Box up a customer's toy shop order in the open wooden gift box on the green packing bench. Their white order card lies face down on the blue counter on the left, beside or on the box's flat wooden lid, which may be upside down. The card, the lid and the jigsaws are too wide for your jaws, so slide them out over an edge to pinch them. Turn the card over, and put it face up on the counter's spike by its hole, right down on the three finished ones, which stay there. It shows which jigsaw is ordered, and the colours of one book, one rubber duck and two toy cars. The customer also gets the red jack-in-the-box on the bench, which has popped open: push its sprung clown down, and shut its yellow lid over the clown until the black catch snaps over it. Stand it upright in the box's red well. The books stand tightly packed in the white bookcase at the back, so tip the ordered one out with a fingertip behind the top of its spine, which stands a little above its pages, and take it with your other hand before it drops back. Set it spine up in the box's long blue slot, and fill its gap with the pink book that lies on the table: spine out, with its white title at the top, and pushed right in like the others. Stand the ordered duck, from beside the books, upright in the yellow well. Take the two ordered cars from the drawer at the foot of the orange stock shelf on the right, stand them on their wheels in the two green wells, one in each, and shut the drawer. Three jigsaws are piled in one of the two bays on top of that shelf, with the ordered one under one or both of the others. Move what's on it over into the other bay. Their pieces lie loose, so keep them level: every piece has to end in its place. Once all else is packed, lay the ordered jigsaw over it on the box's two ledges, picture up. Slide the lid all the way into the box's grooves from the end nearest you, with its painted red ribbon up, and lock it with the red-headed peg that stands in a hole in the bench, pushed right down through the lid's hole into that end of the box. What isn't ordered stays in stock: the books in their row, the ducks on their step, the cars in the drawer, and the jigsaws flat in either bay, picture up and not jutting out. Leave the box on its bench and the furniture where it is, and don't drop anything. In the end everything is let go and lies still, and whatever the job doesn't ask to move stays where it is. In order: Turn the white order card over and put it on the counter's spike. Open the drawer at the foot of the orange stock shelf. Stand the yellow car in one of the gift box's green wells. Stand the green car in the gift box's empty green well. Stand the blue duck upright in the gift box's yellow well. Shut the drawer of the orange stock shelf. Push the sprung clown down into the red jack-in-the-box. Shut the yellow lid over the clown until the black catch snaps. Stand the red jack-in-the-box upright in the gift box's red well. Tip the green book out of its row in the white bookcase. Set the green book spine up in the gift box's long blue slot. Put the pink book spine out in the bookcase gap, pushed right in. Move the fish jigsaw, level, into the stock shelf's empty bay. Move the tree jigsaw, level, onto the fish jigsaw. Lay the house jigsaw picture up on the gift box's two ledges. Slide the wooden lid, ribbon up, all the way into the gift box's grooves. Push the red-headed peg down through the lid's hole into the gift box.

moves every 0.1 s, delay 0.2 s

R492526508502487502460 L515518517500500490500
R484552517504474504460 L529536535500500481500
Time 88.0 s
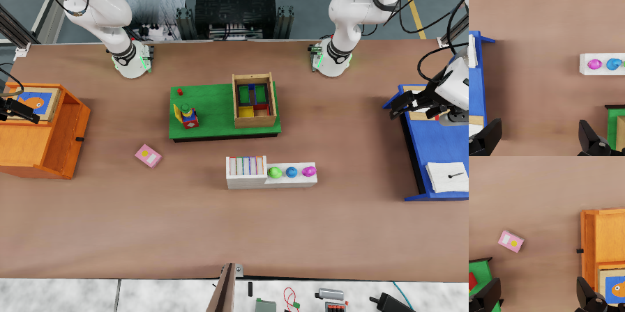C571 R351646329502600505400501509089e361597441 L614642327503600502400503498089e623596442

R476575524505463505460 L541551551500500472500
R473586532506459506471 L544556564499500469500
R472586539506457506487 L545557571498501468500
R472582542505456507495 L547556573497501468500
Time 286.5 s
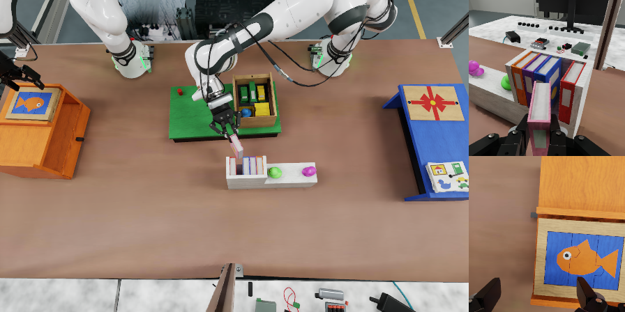C571 R305687383501600495400501497090e375595480 L498711339539550423411500455025e576627420

R455513488503502500500 L503499500
R478506487 L503499500
R489499488502497500500 L502499501
R492495491501497501500 L502499501
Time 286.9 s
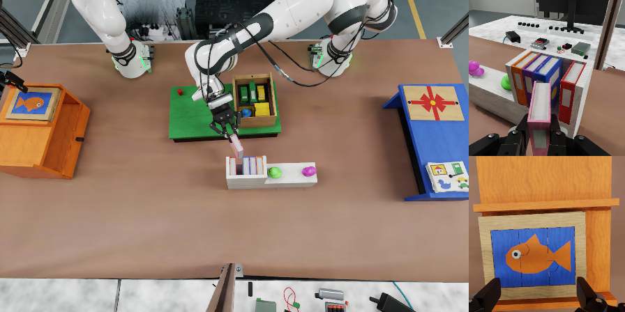C571 R286693384498600499400498506090e367593470 L498711339540550423411500455025e576627420

R495496493501497501500 L502499502
R498500495 L502499502
R500503498 L502500502
R501504500 L501501501
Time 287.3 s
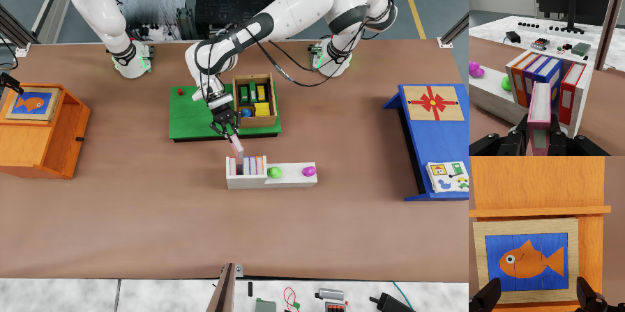C571 R284691382496600499400496505090e365593468 L498711339540549423411500455025e576627420

R500502501
hold
hold
hold
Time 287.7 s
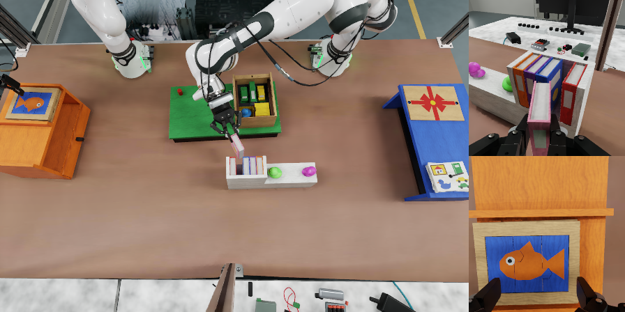C571 R284693382497600500400497503090e364593467 L499711339540549422411501455025e576626420

hold
hold
hold
hold
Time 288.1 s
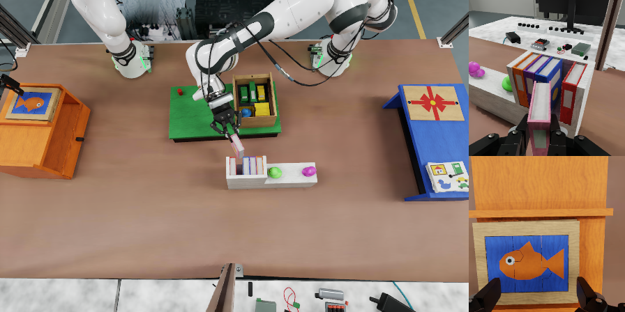C571 R284692382497600500400497504090e364593467 L499711339539549422411500455025e576626420

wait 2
R493512501499500494500 L501500497
R484523503499500489500 L501500494
R477533502499501484500 L501500492
R479540496498501484500 L501500488500500501490
R482542491498502486500 L500499486
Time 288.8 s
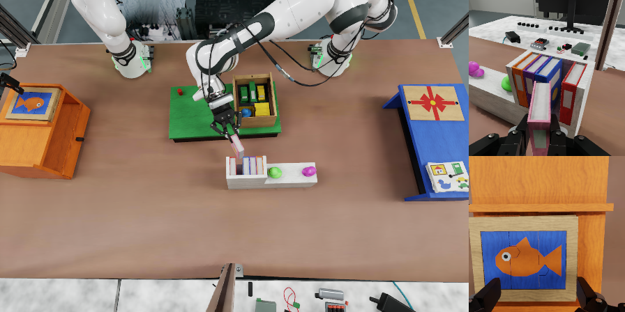C571 R281696385502600501400502502090e361593464 L499711339539550423411500455025e576626420

R490531489498502490500 L499499488
R496526488498502494500 L497498488
R499521488497502497500 L494497489
R501514490496502498500 L492497488
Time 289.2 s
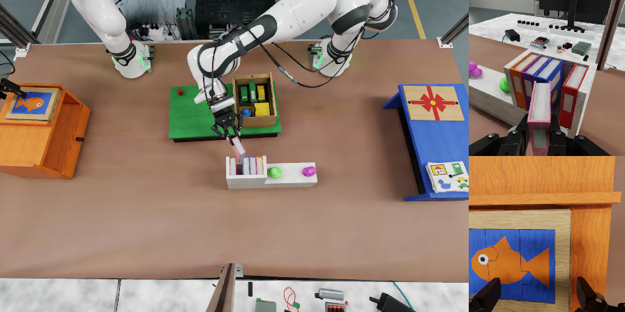C571 R277706386512599503401512503090e353594458 L500711336539551423411499454025e577626419

R502509490495502498500 L490497487
R503506491495502498500 L489498488
R502505491495502498500 L488500490500502499490
R502505491495502499500 L488502492500503499490
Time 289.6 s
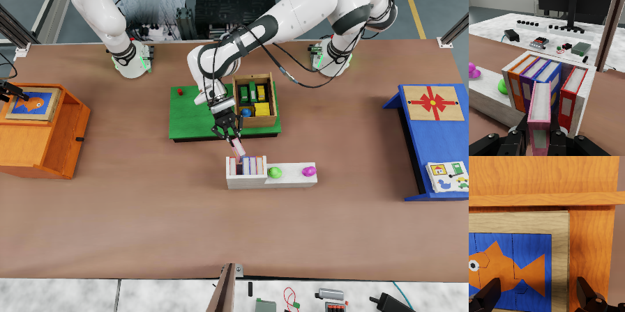C571 R276709385513599503401513503090e350595455 L500710335539551423411499455025e577626419

R502505492496502499500 L488503492499504499490
R502505494497502499500 L491502492499507499490
R502505498 L494502493499511499490
R501503499 L498502494499513498490
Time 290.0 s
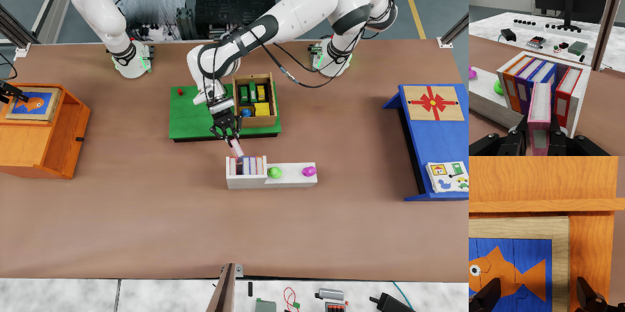C571 R276709383514599500401514503090e350595455 L498710334536552422410499457025e578626419

L501500496498516499490
L501497496498516499490
L501496497498516499490
L501495497498515500490
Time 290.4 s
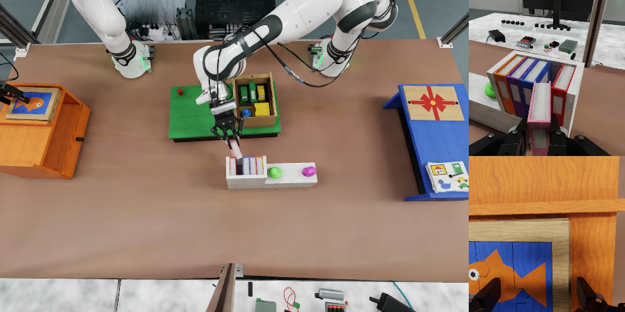C571 R277710383515599499401515504090e350595455 L498712332528552419405499467025e582623419

L501495496498514500490
L501494496498513500490
L502494496498513499490
L500494497498510499490
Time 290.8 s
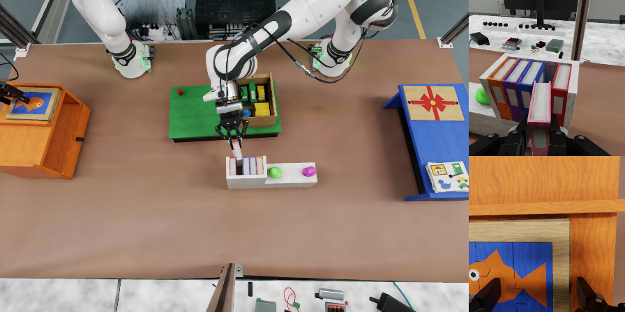C571 R277710383515599499401515504090e350595455 L500712332518552416402499478025e586618420

L499493498498506499490
L498493499498504499490
L496493498498503499490
L496494498498502499490
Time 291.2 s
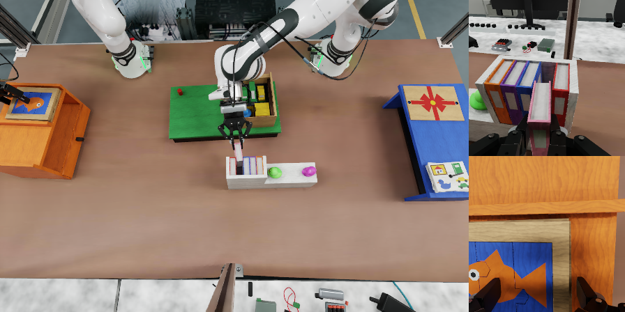C571 R277710383515599499401515504090e350595455 L501712331512552415401499486025e590615421

L496494497
L497495498
L497495498
L497495498
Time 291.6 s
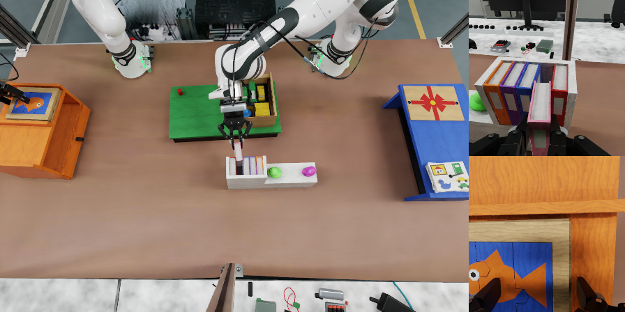C571 R277710383515599499401515504090e350595455 L501712331511552415401499487025e590615421

L497495498
L497496499
L497497499
L497498500
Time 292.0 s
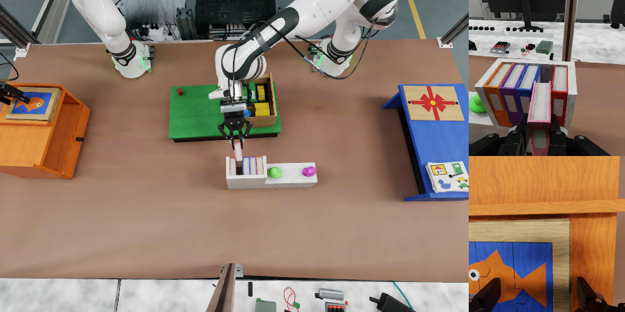C571 R277710383515599499401515504090e350595455 L501711331511551415401500487025e590615421

L497498500
L497498500
R504499500 L499499496500504501490
R508499500 L502500493500507501490
R512499500 L503502488499509501490
R516500500 L503504485499509501490
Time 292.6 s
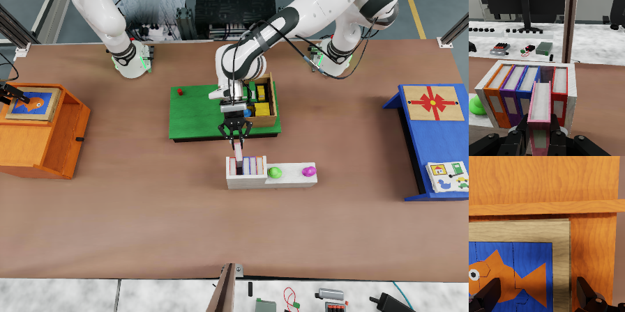C571 R277710383514599499401514504090e350595455 L501711330510550414401500489025e591614421

R519501501 L502507484498506501490
R521501502 L501510484498503501490
R521501502 L501515488
R521501501 L500520490
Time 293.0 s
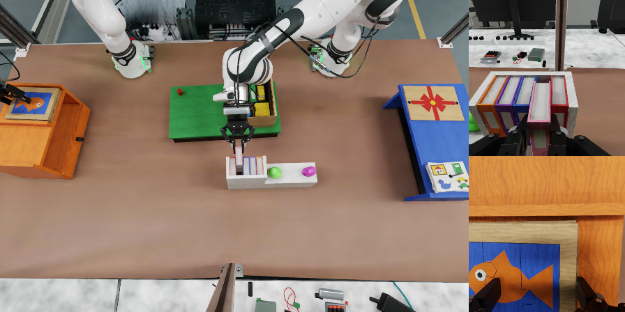C571 R279710382514599499401514502090e352594456 L502709325503546411400501497025e593614421

R522502500 L500521493502498503490
R522502500 L500521495502498504490
R518503500 L500519496502498504490
R514503500 L499519496502498504490
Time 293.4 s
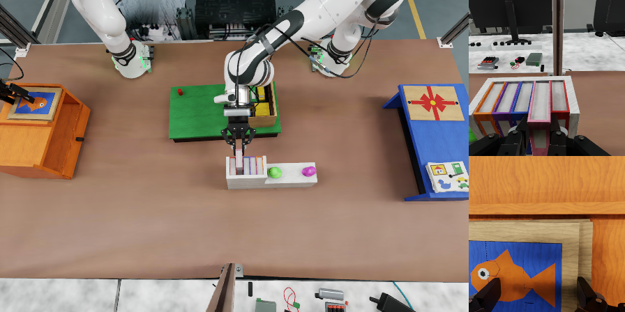C571 R283709382515599499401515502090e354594457 L502710324502545411400503499025e593614420

R510503500 L499518497503497504490
R508503500 L499518497503497504490
R510492500500502502500 L499516497502498503490
R512481500500502505500 L500512498502498502490
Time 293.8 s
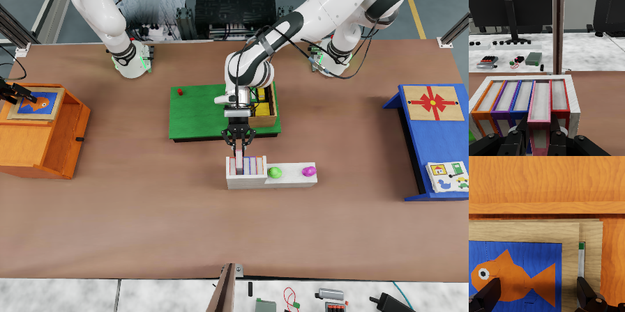C571 R285710382514599499401514502090e355594459 L502711323502545411400501499025e593615419

R517478500500501513500 L500506499
R521480502501500520500 L500503500
R523484505502499526500 L500503501
R525488507503499528500 L500503501
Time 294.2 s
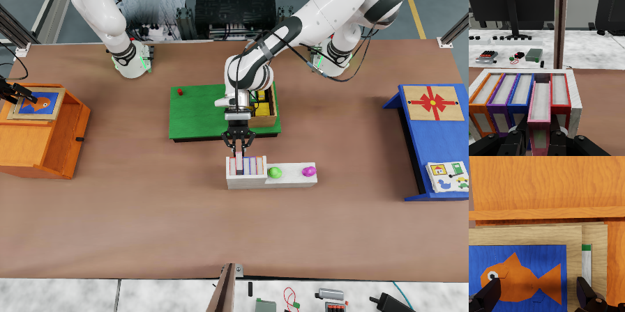C571 R289705380507600498400507505090e361593463 L502714323502546411400499497025e592616418

R523489508502499528500 L500503501
R521489508502499528500 L500503501
R518489508502499529500 L500503501
R517488507502499529500 L500503501
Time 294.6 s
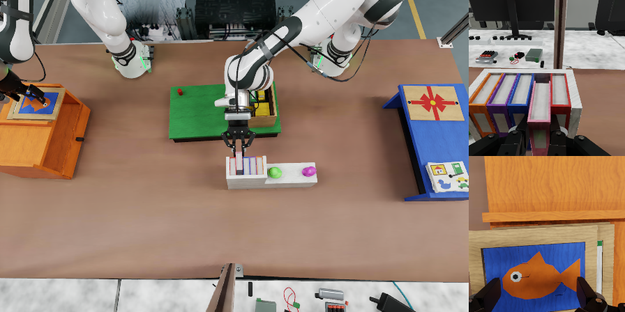C571 R297703380484599500401484504090e371594471 L502714323502546411400499497025e592616418

R516487506502499529500 L500503501
R514485506502499529500 L500503501
R512484505502499530500 L500503501
R511483504501499530500 L500503501
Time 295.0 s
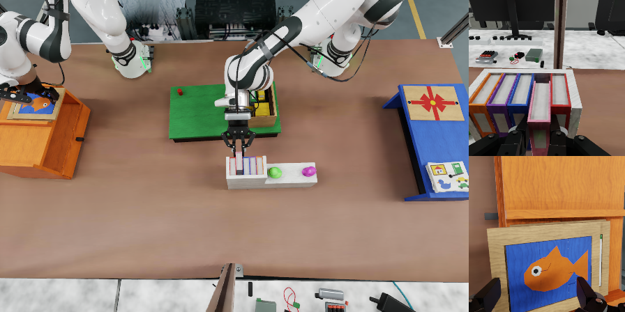C571 R307701380456590502410456504090e384597478 L502714323502546411400499497025e592616418

R511482504501499530500 L500503501
R511480504502500530500e529514509 L500503501
R510481503502500531500e526512504 L500503501
R509484501502500531500 L500503501
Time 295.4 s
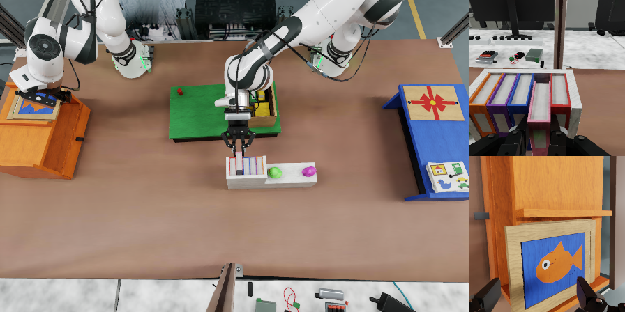C571 R313699380436577502423436503090e393601481 L502714323502546411400499497025e592616418

R506492499502499530500 L500503501
R502499497502499530500 L500503501
R499505496502499529500 L500503501
R500511493502499528500 L500503501
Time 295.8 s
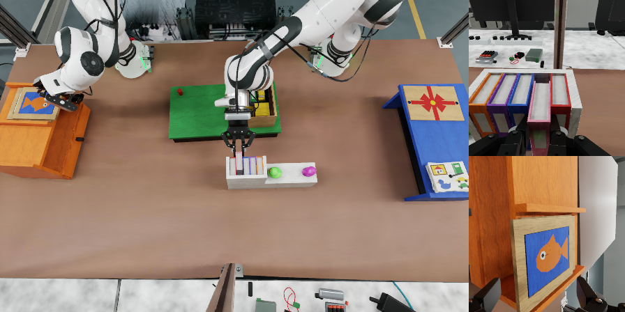C571 R318698382417556504444417503090e400604480 L502714323502546411400499497025e592616418

R503516490502498526500 L500503501
R506519487502498525500e500500431 L500503501
R508518482502498523500e509510429 L500503501
R509517479501498521500 L500503501
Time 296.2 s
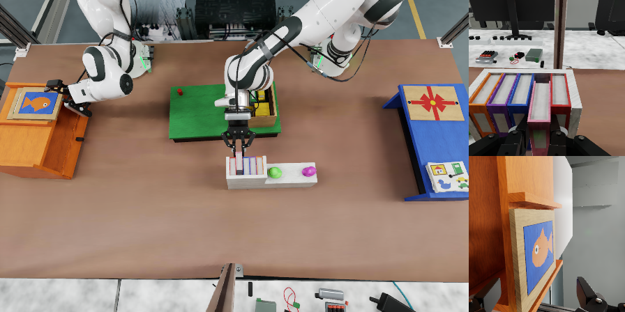C571 R317702386404527506473404501090e408608469 L502714323502546411400499497025e592616418

R509510476500498515500 L500503501
R502501476499497510500 L500503501
R497492476499496507500 L500503501
R496489478498496506500 L500503501
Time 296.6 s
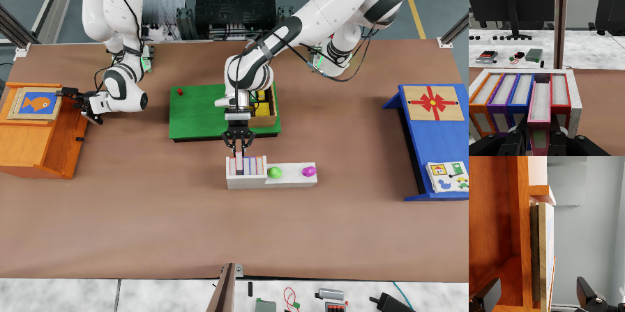C571 R318710387401508508492400498090e413613453 L502714323502546411400499497025e592616418

R496490478498495505500 L500503501
R496493478498495504500 L500503501
R495494477498495503500 L500503501
R495496477498495503500 L500503501
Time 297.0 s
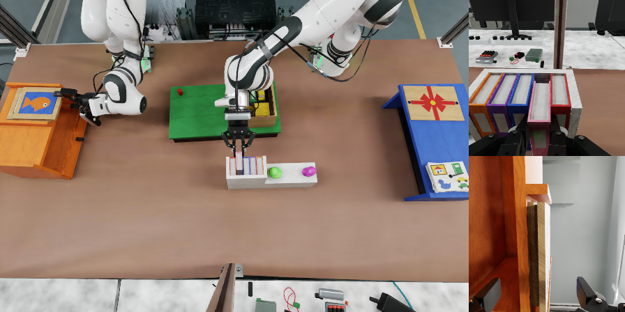C571 R316709387400503509496400498090e416616450 L502714323502546411400499497025e592616418

R498496477499494502500 L500503501
R501495477499494502500 L500503501
R503495477499494502500 L500503501
R504495478498494502500 L500503501
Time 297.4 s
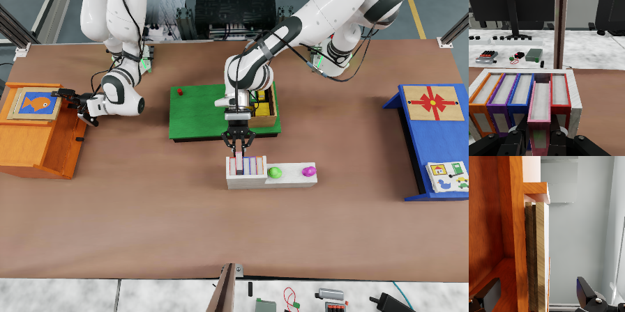C571 R313709387400502509498400498090e417617449 L502714323502546411400499497025e592616418

R504495478498494502500 L500503501
R504495478498494502500 L500503501
R504496481499496501500 L500503501
R503497486 L500503501
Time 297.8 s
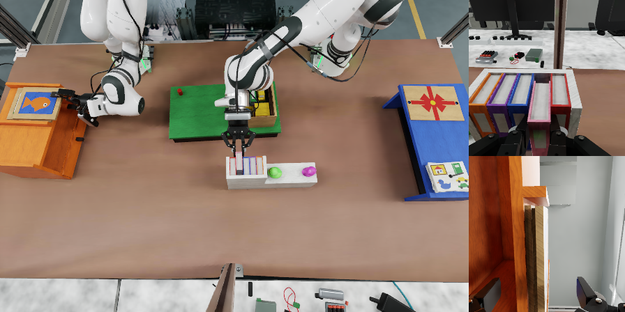C571 R313709385400501507499400498090e417617448 L502714323502546411400499497025e592616418

R501498492 L500503501
R500499497 L500503501
L500503501
L500503501
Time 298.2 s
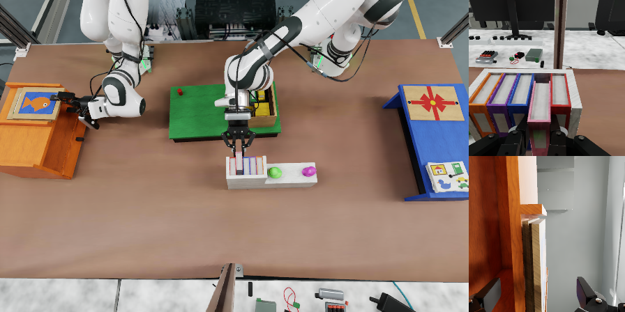C571 R314708381400500504500400499090e418618448 L502714323502546411400499497025e592616418

L500503501
L500503501
R500501501500500500460 L500503501501500500527
R500501501500500500460 L500503501501500500527
R500501501500500500460 L500503501501500500527
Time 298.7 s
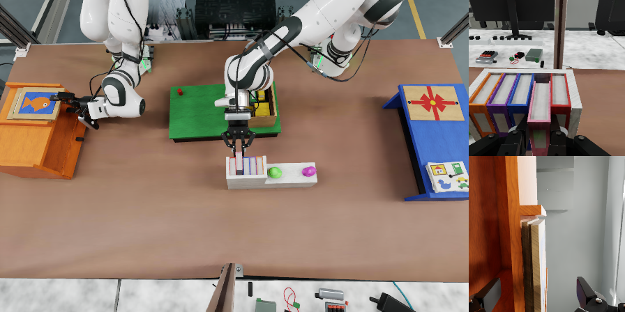C571 R314708381400500504500400499087e418618448 L502714323502546411400499497025e592616418

R500500501500500500460 L501502500501499500519
R499500501500500500460 L502500500500499500507
R499500501500500500460 L503499500
R499500501500500500471 L503498501
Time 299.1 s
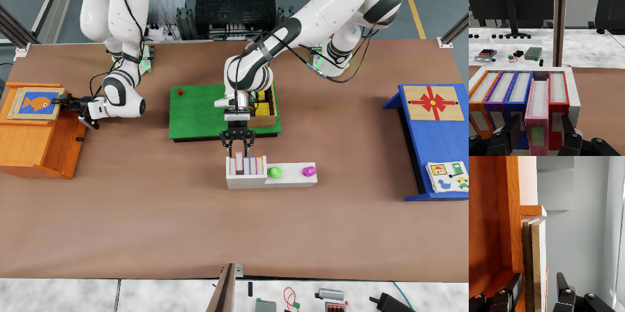C571 R314708381400500504500400499030e418618448 L501715322502547412400499497052e591617418

R499500501500500500486 L503498501
R499500501500500500491 L502498502
R499500501500500500491 L502498502
R500500501500500500491 L502498502
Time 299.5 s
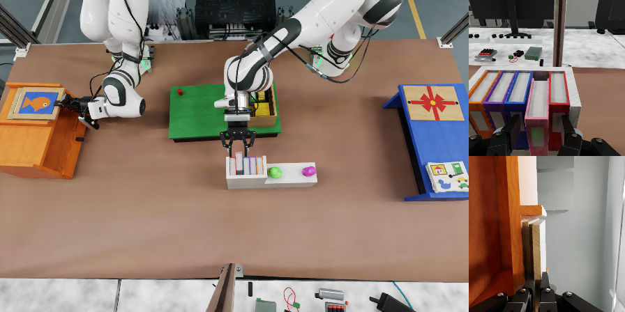C571 R314708381400500504500400499009e418618448 L502715322502547412400499497052e591617418

L503498501
L503498501
L503498501
L503498501
L502498502
L502498502
L502499502
L502499502
L502502512501500499500
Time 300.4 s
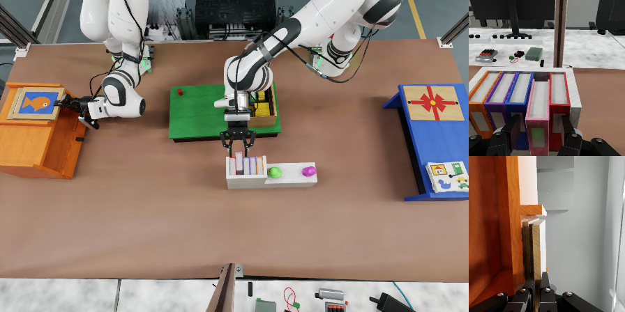C571 R314708381400500504500400499009e418618448 L502714322502546411400498497052e591617418

L501504519502500499500
L501504524
L500502521
L501504516503501500500
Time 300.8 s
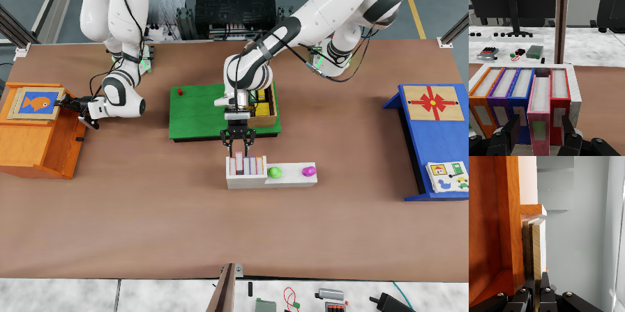C571 R314708381400500504500400499009e418618448 L502715326503548412400499496052e591616419

L502507511504501500500
L502509508505501500500
L500511507506501500500
L499511506506502500500
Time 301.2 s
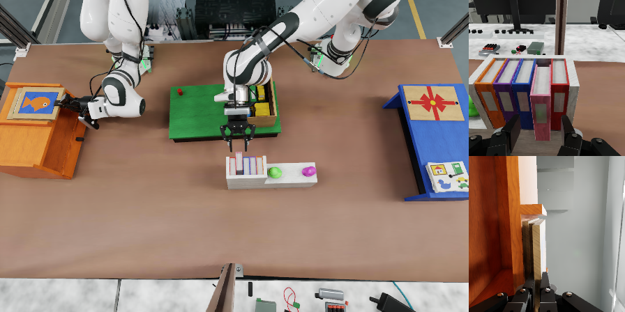C571 R314708381400500504500400499009e418618448 L502716330503549413400499496052e591615420

L498511505506502500500
L498511505506502499500
L498509503505503499500
L498507502504503499500
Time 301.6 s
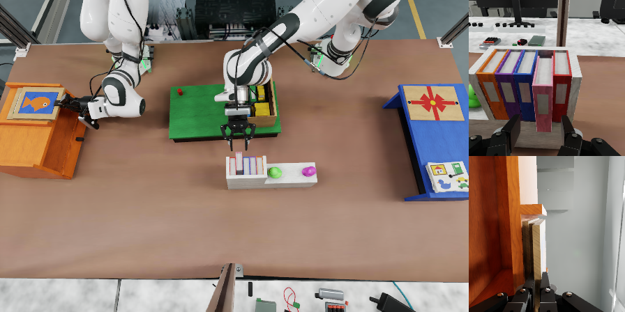C571 R314708381400500504500400499009e418618448 L502719332504552415400499495052e591615421

L498506500504503499500
L498505500503503499500
L498505499503503498500
L498505500503503498500
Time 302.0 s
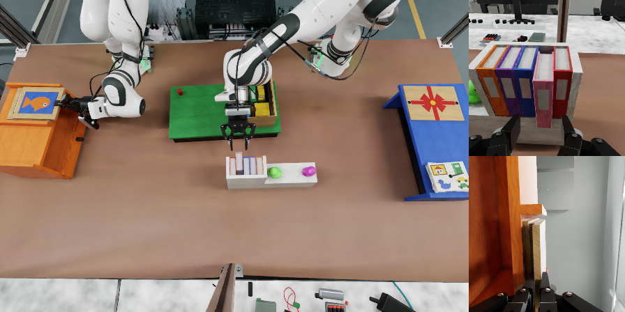C571 R314708381400500504500400499009e418618448 L502719332504553415400498495052e591615420

L499504499503502499500
L499504499
L499503499
L498503500
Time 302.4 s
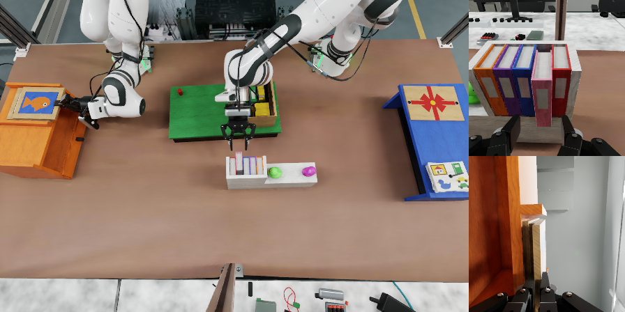C571 R314708381400500504500400499009e418618448 L502720332502555417400499497052e592615420

L498503501
L498503501
hold
hold
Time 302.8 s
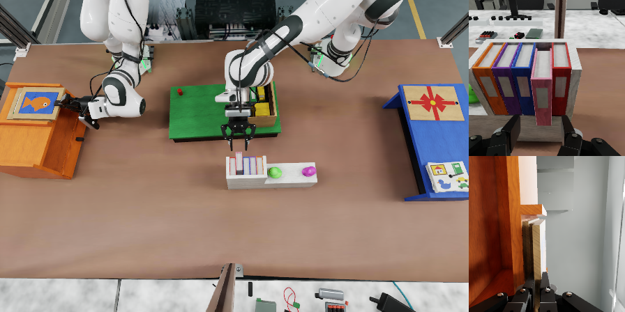C571 R314708381400500504500400499009e418618448 L502720332502556417400500497052e592615420

L499499498
L499498498
L499498498
L499498498
L499498498
L499498498
hold
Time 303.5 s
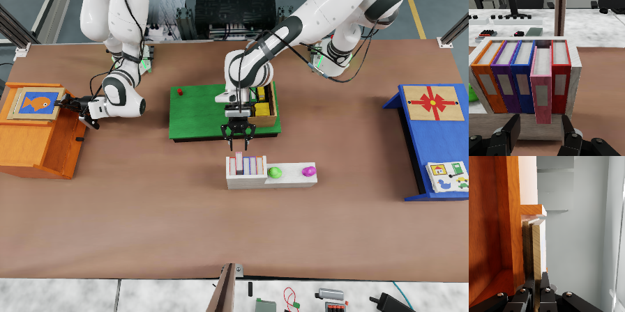C571 R314708381400500504500400499009e418618448 L502721333502556417400500497052e592615419

hold
hold
hold
R499492500 L500501500500500500460
